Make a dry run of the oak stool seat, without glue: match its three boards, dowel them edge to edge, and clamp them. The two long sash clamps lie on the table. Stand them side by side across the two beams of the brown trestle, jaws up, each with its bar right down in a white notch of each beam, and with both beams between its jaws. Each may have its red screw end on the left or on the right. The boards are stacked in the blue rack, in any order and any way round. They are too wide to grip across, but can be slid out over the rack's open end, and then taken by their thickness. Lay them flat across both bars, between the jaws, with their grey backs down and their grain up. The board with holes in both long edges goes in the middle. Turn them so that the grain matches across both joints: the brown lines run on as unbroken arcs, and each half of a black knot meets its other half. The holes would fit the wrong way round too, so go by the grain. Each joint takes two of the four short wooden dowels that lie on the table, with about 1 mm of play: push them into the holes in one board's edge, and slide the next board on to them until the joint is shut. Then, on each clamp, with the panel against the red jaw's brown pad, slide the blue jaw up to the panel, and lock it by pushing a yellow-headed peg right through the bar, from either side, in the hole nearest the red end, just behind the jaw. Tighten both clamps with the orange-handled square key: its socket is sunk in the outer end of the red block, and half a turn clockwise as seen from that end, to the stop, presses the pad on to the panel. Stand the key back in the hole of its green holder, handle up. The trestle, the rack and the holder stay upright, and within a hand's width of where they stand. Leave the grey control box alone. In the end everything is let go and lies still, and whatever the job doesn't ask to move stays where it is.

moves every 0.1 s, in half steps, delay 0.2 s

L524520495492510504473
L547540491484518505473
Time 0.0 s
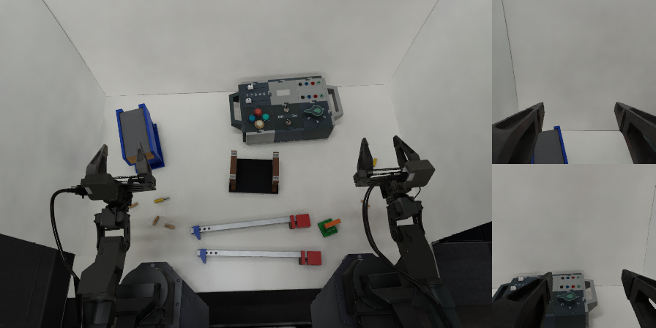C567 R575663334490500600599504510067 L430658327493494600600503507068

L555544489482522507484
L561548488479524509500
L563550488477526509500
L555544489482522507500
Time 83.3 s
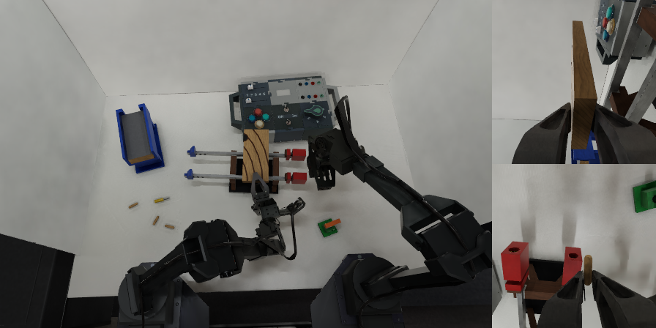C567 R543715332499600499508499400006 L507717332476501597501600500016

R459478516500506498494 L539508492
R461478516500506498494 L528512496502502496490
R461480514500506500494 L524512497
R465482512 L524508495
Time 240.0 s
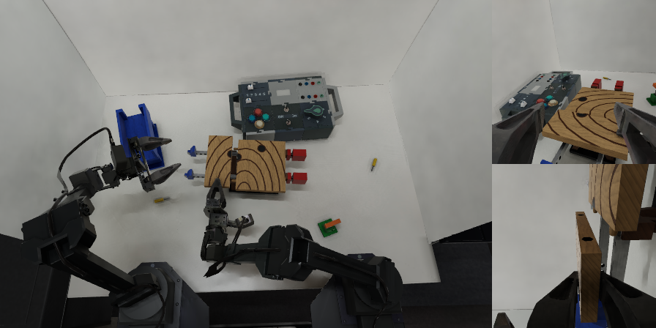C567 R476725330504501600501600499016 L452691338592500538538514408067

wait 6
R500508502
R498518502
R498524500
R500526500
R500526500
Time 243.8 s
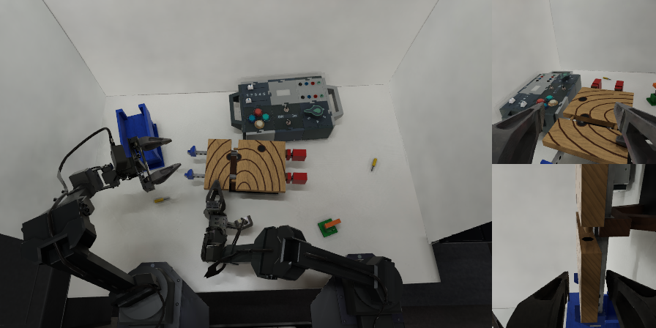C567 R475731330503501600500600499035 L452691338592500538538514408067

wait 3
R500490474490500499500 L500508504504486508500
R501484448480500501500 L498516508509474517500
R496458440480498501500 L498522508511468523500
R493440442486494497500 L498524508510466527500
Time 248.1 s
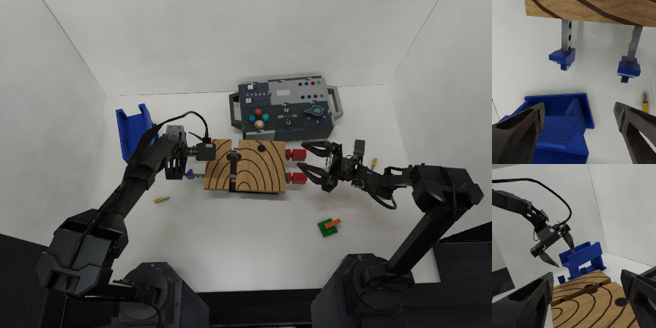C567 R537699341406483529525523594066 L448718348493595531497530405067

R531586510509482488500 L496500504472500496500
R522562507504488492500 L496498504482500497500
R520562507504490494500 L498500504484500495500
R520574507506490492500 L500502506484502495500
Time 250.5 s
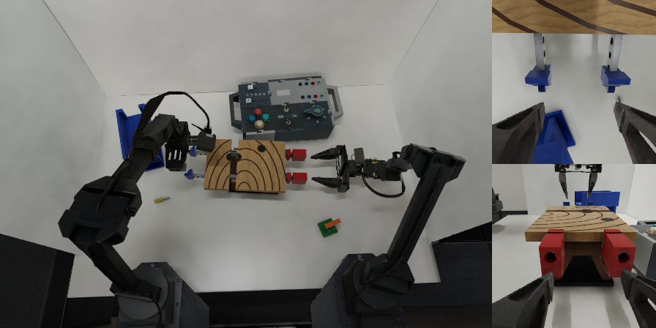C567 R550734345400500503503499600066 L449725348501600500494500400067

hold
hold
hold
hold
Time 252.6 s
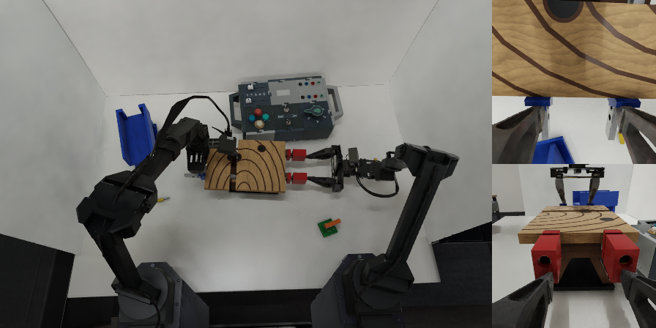C567 R546735345400500503503499600066 L463730348500600500495500400067

L526500496
L528500496
L526500496
L522500495
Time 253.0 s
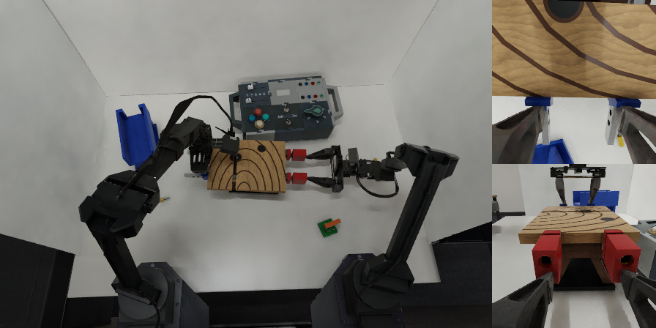C567 R546735345400500503503499600066 L465730348500600500495500400067

L518500497
L518500497
L516500495
L516500495
L514500495
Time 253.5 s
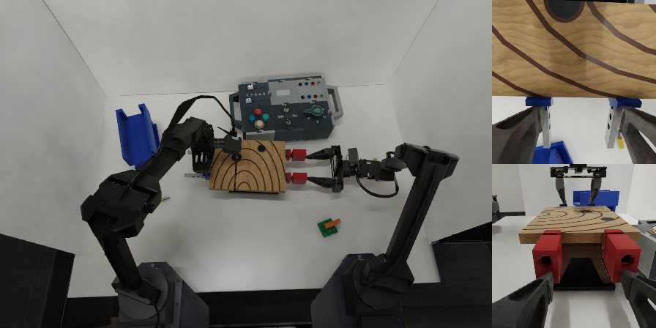C567 R546735345400500503503499600066 L467730348500600500495500400067

L508500496
L506500498
L506500498
L504500498
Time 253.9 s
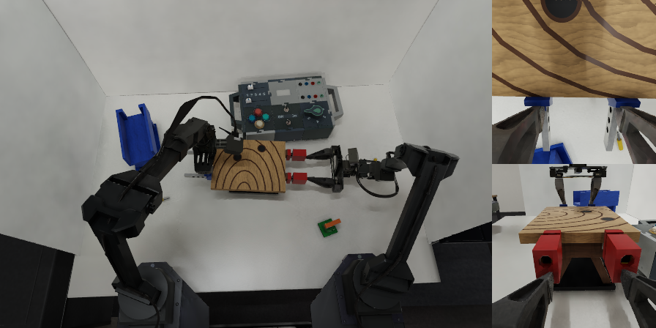C567 R546735345400500503503499600066 L468730348500600500495500400067

L504500498
L504500498
L504500498
L504500498
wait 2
R526488502506508496500 L492480498
R554478505511516491500 L482456497
R564480510515524487460 L462438492502498500500
R557488511517526483460 L440430490504494502500
R534494506513520487474 L440448492502492502500
R522498505513518487493 L423470481500488504460
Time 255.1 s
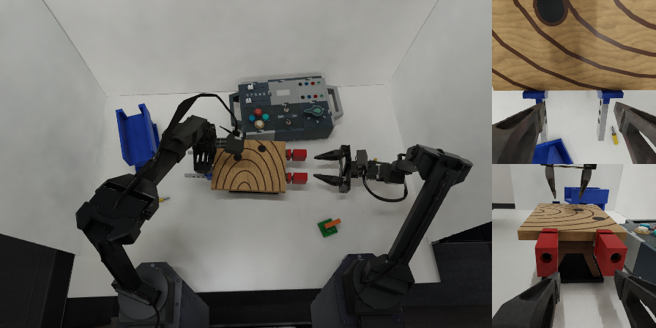C567 R553732346401505512512492599043 L468723345501600500493500400067

R520500507513518487500 L410482471498486504460
R521502509513520487500 L402484466500484504471
R523502509513520485500 L398490462500484504490
R522504507513518483500 L398496460500484502500
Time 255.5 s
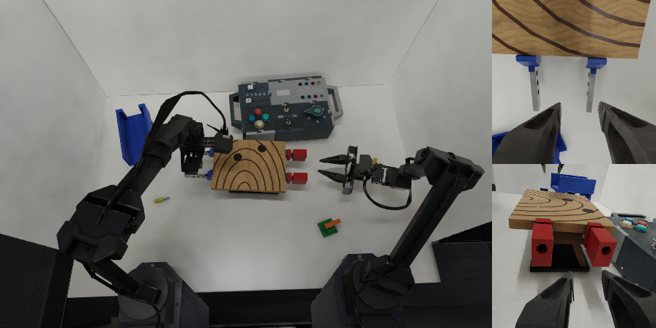C567 R556732347404513524521481596027 L458717341501600501498501400027

R521502509515518481500 L396502458498484502500
R516502507509512488500 L422504471498486502500
R518502507509512488500 L424508467498486504500
R520504507511514483500 L418514461498486504500
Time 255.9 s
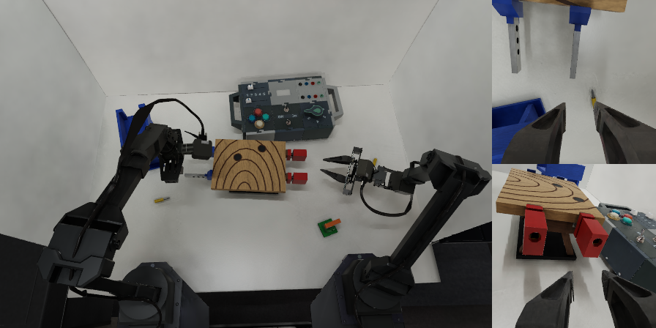C567 R558732347407519533526471592027 L447715335502600502503501400025

R522502507513516481500 L408516459498484502500
R524504507513516479500 L412534463498482502500
R524506507513516477500 L422554463496482502500
R522504507511514481500 L438556468496484504500
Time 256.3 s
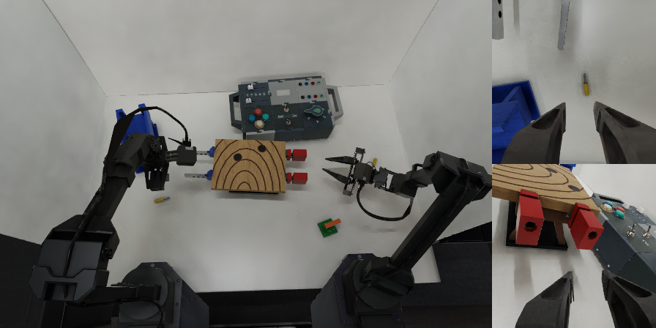C567 R561733348413527541529460587027 L436718330501600502510502400025

R522504507509512481500 L450568473496484504500
R522504507509510481500 L455580475496486502500
R522504505511510481500 L457582477496486502500
R516506503507508486500 L463562478494486502500
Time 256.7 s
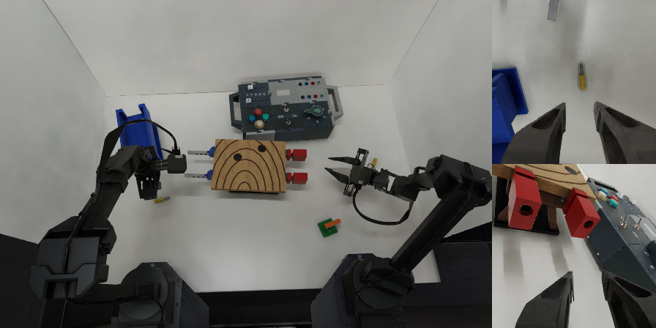C567 R564733349420535549527449582027 L430728327501600503516503401025

R516504503505508488500 L467554480494488502500
R514504503505506488500 L469550478494490502500
R512504505505506488500 L469548480496488502500
R512504503502506492500 L471542478496488502500
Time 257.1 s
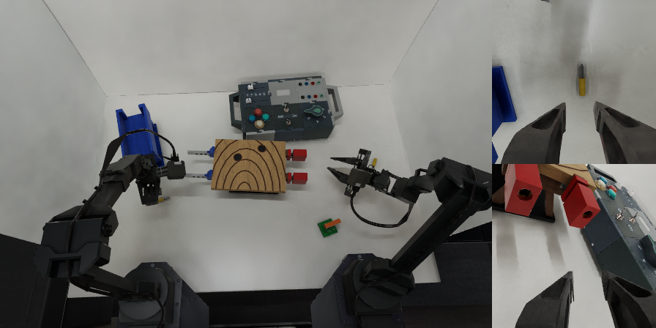C567 R565734350424539552525443578027 L428736326501600502519502402025

R508502502502504494500 L473536478496490502500
R506504500500502494500 L473530480494490502500
R506502500500502496500 L475526481494492500500
R504502500500502496500 L475526479494492500500
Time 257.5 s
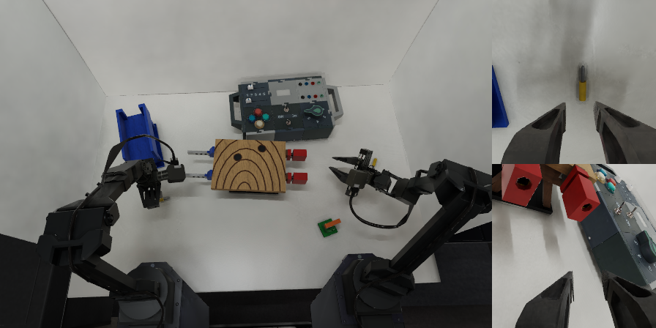C567 R567734350427541555523440576027 L427742326501600503521503402025

R504504502502504496500 L473526478496492502500
R506504500 L473526478496492502500
R504502500 L475520481494494502500
L477514481494494502500
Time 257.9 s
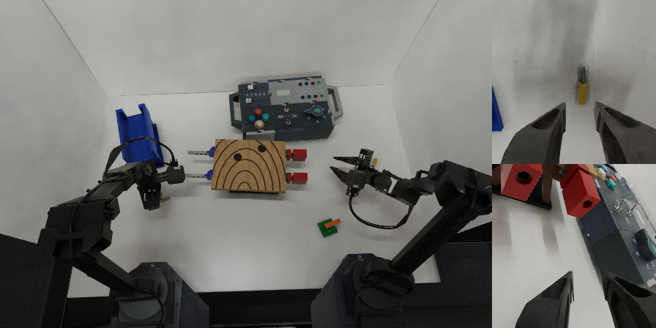C567 R568734350429543556522438575027 L426745325501600503523503403025

L479510481494494502500
L479508483496494502500
L479508483496494502500
L479508483496496502500
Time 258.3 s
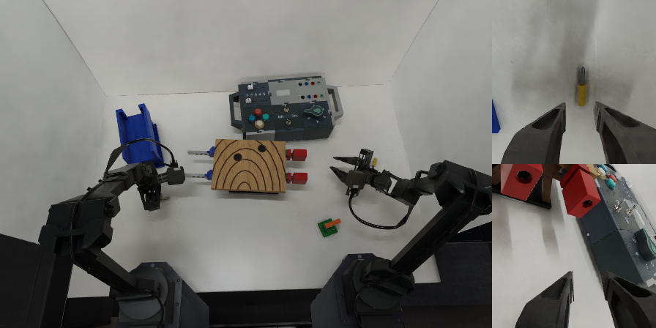C567 R568734350429543557522437575027 L426746325501600503524502403025

L483506485496496500500
L489504489
L494502494
L498502496
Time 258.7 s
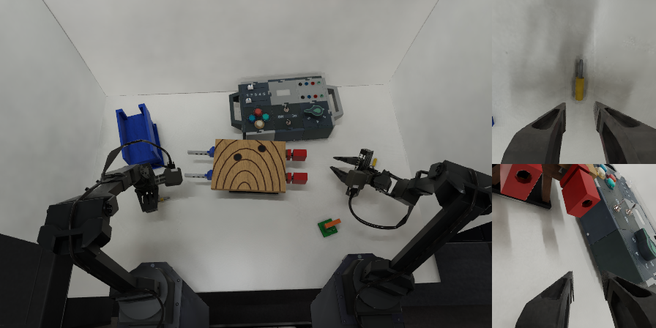C567 R568734350429543557522438575027 L423746323500600501526501403025

hold
hold
hold
L500516500
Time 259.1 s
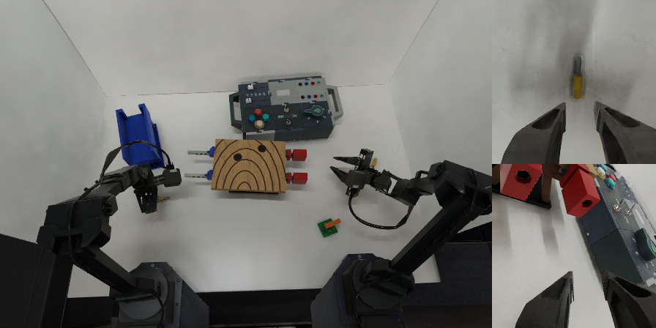C567 R568734350430543557523438575027 L423747323500600501526501403025

L500528500
L500532502
L500522502
L500518502
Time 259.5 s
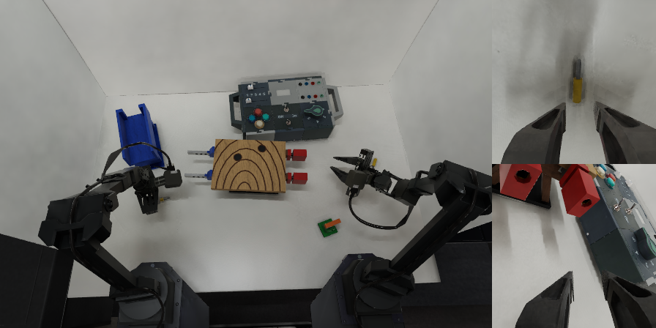C567 R568734350430543557523438575027 L423750323501600501526500403025

L500516502
L500518502
L500516504
L500516502
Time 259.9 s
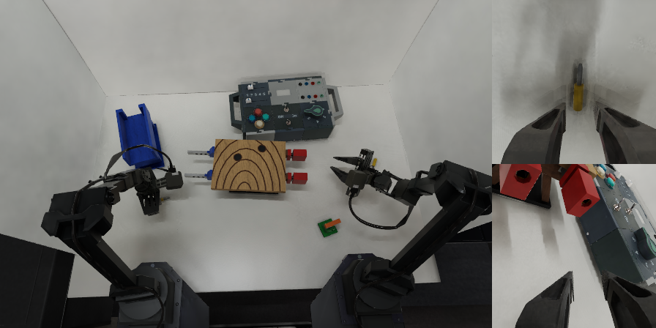C567 R568734350430543557523438575027 L423754323501600500526500403025

L500516502
L500512502
L500506502
hold
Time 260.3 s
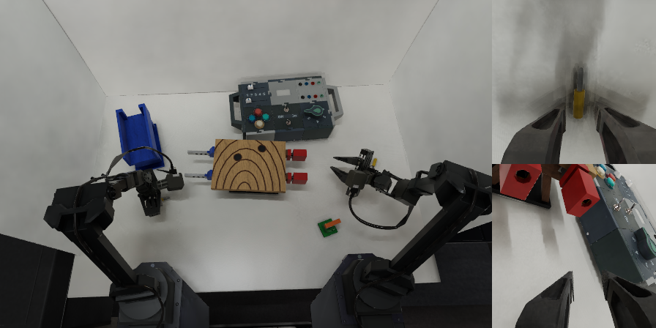C567 R568734350430543557523438575027 L423756323501600500526500403025

hold
hold
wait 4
L500500500500502502475
L500500500500502502475
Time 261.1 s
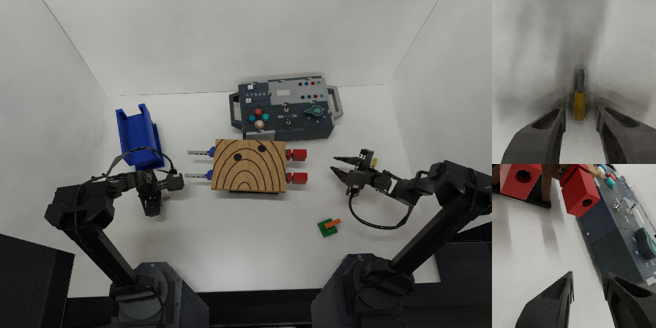C567 R568734350430543557523438575027 L423757323501600501526500403025

L500500500500500500489
L500500500500500500493
L502500500500500500493
L502500500500500500493
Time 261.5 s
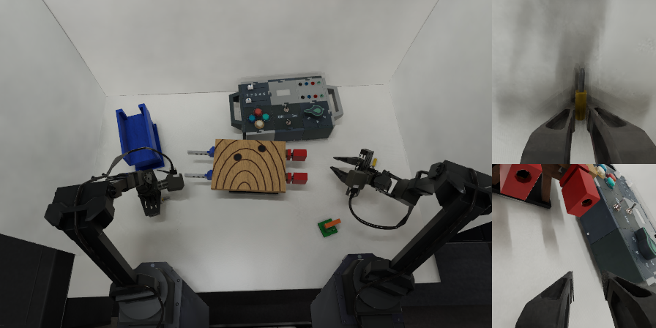C567 R568734350430543557523438575027 L423757323500600501526501403008

R506504502505500486500 L502470500500496500493
R514504505510502475500 L504440502500490500493
R516500507512502473500 L504436504500490500493
R514496509514502471500 L508430508502482500493
R517498509514502465500 L511422515502474500493
R514496509512500473500 L511434517504480500493
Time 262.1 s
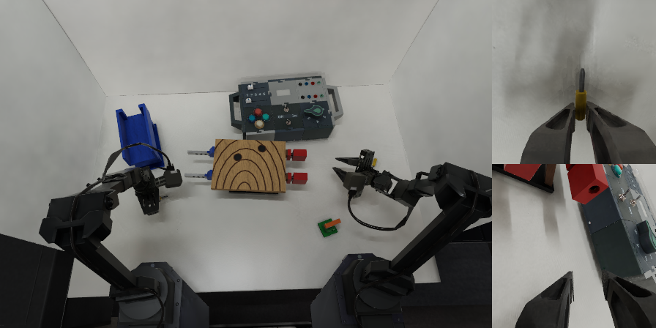C567 R571736351436549559515433572027 L423749322500600499532499405008

R514496509510500471500 L513432519504476500493
R519498509512500467500 L515424519504468500493
R514496507510498473500 L513436519504474500493
R514498509508498472500 L513432519504474500493
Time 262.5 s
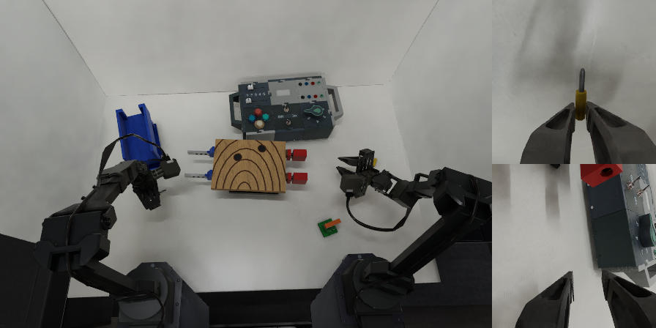C567 R574737352448558563500426567027 L425736322500600499551499414008

R517498511510496467500 L515424519504468500493
R514496509508498472500 L513434521506476500493
R516496509506496470500 L521438523506474500493
R521498511506494462500 L529436526504466500493
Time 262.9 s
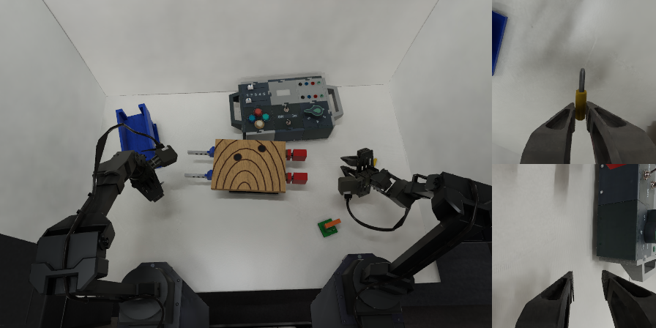C567 R577737352457563565487425565027 L427727323500600499564499423008

R525500514505494456500 L550446535506460500493
R525500512505494456500 L566462542506460498493
R527498514500492458500 L575476547506462498493
R529498514498492460500 L579486547504462498493
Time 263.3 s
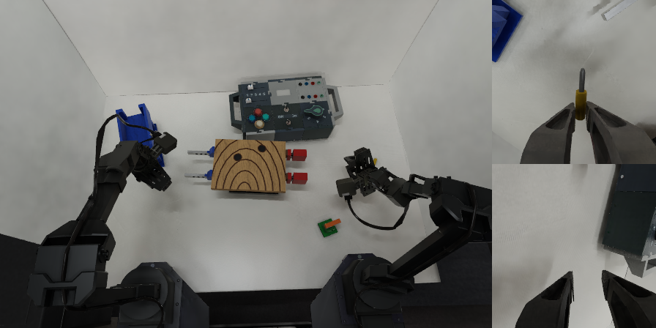C567 R581739353470570564468429562027 L433719326500600500581500441008

R521492517502494470500 L558490537504474500493
R521490519500494470500 L558492537504476500493
R525492521498492468500 L566492542504468498493
R519492521498492474500 L556490535504478498493
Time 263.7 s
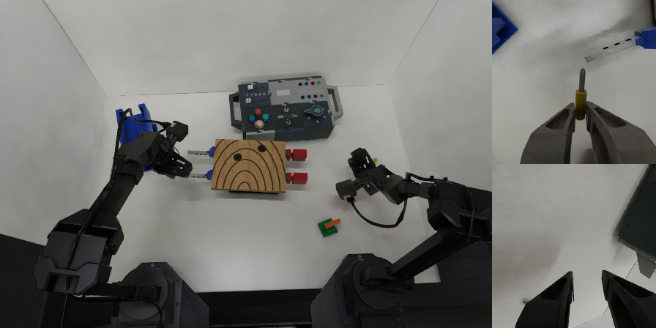C567 R585740353483577561450440562027 L445718331500600500592500461008

R521492521496492472500 L560494538504476498493
R527492522492490467500 L566500542504468500493
R519492519495492476500 L554500533504476500493
R523494519491490475500 L548514529504482498493
